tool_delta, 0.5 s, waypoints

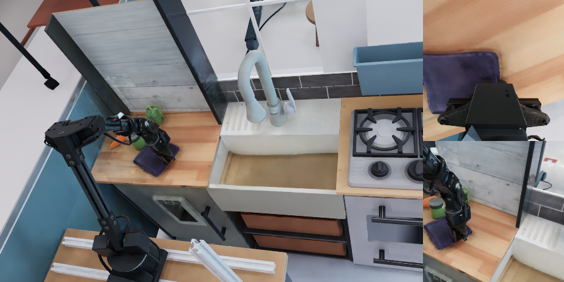R -420 831 609, -1 100 2, 80 1 -60, 9. Camera 988, -26 77 59, 95 33 0

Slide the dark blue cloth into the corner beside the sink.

R499500489501501500491
